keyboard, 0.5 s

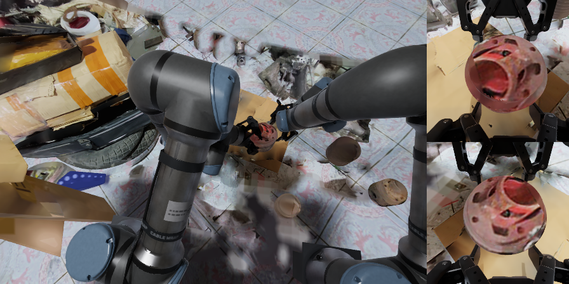R 213 934 420, -50 84 -20, -37 0 93, 77. L 118 930 381, 49 85 20, 39 -1 -92, 76. Camera 1002, -6 92 38, 100 7 0

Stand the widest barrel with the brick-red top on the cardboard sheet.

R> f13 x1 L> f13 x1
